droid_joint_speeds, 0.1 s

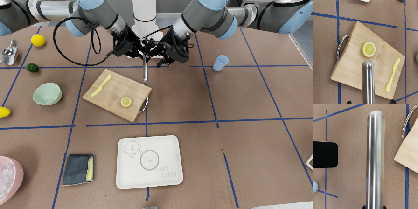R joints 24 -62 111 -63 112 84, 311 -4 202, 1 55 -83, 0 -83 -55, 25. L joints -36 -123 -108 -115 -124 -81, 395 31 251, -1 -54 -84, -1 -84 54, 59. Camera 805 6 703, -41 6 -91, 5 100 5

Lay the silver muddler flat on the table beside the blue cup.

[0.00, 0.00, 0.00, 0.00, 0.00, 0.00, 1.00, 0.02, 0.00, 0.05, -0.04, 0.02, 0.00, 0.32]
